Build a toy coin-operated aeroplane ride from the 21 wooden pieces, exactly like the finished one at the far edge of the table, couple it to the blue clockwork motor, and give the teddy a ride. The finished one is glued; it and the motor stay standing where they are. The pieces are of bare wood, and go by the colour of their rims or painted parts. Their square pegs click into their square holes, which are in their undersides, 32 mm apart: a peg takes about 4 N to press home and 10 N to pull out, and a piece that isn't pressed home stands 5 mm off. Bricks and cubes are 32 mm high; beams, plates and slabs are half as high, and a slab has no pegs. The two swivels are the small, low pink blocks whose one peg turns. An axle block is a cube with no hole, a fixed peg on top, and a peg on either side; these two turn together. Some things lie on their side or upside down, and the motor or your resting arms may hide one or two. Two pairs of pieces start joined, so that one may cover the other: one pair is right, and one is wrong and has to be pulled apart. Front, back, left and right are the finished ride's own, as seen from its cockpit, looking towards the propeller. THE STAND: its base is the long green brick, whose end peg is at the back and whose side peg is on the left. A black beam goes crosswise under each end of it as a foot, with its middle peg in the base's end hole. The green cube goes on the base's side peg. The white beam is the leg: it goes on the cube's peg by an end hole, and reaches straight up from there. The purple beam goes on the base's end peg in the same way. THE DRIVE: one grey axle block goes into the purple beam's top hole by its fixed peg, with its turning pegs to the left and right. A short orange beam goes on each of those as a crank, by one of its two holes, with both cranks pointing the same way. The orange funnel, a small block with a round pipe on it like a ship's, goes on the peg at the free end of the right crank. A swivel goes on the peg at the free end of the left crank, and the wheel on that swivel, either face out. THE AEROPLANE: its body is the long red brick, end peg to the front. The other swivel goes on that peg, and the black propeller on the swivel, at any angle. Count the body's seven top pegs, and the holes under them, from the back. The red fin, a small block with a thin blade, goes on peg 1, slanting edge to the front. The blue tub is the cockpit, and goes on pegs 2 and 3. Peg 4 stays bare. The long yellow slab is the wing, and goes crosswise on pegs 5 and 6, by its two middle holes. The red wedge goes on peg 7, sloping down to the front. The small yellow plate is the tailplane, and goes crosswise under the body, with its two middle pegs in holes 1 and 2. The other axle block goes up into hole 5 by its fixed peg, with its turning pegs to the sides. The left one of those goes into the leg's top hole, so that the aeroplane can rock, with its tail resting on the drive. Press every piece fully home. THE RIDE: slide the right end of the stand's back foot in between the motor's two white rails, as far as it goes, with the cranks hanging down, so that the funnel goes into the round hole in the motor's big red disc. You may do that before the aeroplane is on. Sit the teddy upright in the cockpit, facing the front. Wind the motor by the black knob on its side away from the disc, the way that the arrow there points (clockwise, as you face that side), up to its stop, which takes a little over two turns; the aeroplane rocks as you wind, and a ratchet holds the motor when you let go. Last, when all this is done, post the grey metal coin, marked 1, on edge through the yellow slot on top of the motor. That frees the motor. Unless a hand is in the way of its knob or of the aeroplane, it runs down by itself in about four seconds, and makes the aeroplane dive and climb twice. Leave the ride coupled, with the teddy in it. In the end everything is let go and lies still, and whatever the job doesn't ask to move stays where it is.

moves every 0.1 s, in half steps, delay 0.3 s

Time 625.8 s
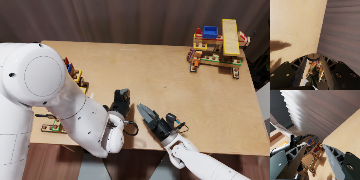C562 R503671327433481572528583548049e589636235 L493669340525547585488415551036e451565297

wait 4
L488486505498492494490
L477472510497484488490
L465456517496474480490
L457448520494470478490
L456442522494470476490
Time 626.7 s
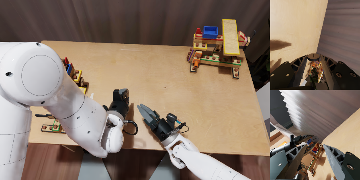C562 R503671327433481572528583548049e589636235 L491668341523547585484416551036e449563296

L458440522496468476490
L456440522496468476490
L457440520496470474490
L456440522494468474490
L456442522494468476490
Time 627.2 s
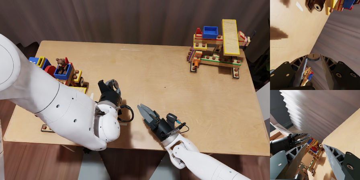C562 R503671327433481572528583548049e589636235 L479655345508549587455424547036e435555294

L458440522496470476490
L455442520496470476490
L455440520496468476490
L456440522496468476490
L458440524496470476490
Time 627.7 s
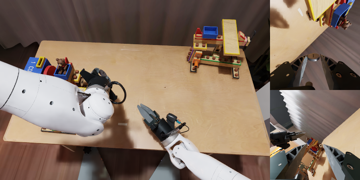C562 R503671327433481572528583548049e589636235 L467642350494554584429439535036e419549287

L456440524496470476490
L456440524496468476490
L454440524496468476490
L454448524496468476490
L452454522496468476490
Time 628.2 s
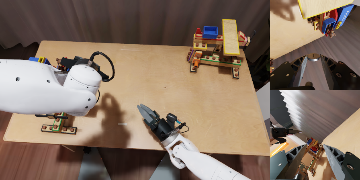C562 R503671327433481572528583548049e589636235 L454628354482563576410459512036e405546279

L452466522496468478490
L452474522496468478490
L453488520494468476490
L451496520494468476490
L451510520494468476490
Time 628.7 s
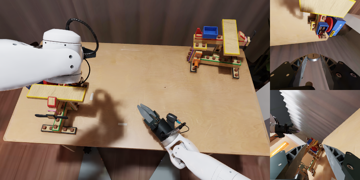C562 R503671327433481572528583548049e589636235 L444619359475570567403476489036e398546274

L451520518494466476490
L449530518494466478490
L449538518494468478490
L451544516492468477490
L449546516492468477490
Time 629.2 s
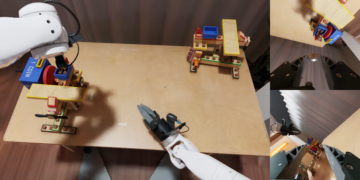C562 R503671327433481572528583548049e589636235 L432620363473578556407495462036e394550274

L449544516492468479490
L451546516492468479490
L451546518492468477490
L451544516492468477490
L449544516494466476490
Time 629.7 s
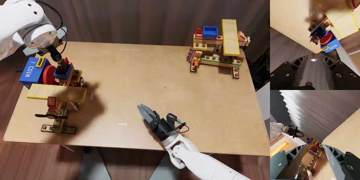C562 R503671327433481572528583548049e589636235 L420630367476587544422510438036e391557277

L451544516494466476490
L451546516492468479490
L451544516492468479490
L451546516492468479490
L453542516494470478490
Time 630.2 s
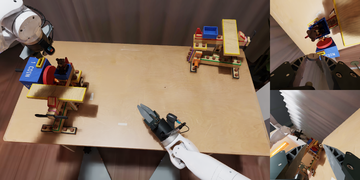C562 R503671327433481572528583548049e589636235 L409641371484593532447519418036e389564279

L469530509497480486490e497532508
L474524506497484490490
L476526506495484488490
L472526506495484488490
L482522505495488490490
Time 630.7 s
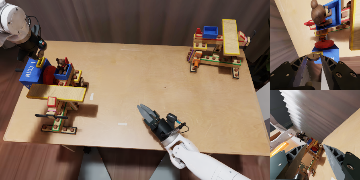C562 R503671327433481572528583548049e589636235 L399650375494597525472523407036e389572283

L490514501498492494490
L492512501498494496490
L490510503498494496490
L486512503498492496490
L490514503498492494490
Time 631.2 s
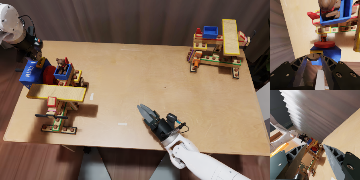C562 R503671327433481572528583548049e589636235 L395654376499597522483522404036e390575285

L490514501498494494490
L492512501498496496490
L496506498
L500504498
hold
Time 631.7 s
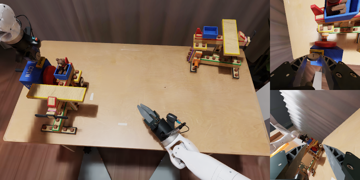C562 R503671327433481572528583548049e589636235 L393656377501598521490521403036e391577286

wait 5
L498506498492498501490
L496512496484498501490
L498510500490500501490
L498510500490500501490
L496512496484498501490
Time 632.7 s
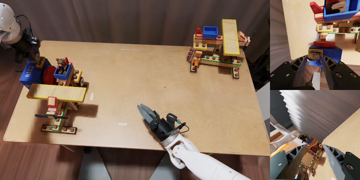C562 R503671327433481572528583548049e589636235 L392657377502599516491516402036e394579288

L498510502488498503490
L500506502
hold
hold
L496498502
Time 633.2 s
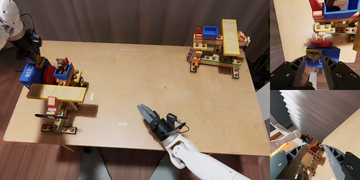C562 R503671327433481572528583548049e589636235 L392659376501600506491506401036e403584295

L496498502
hold
hold
hold
L502506500
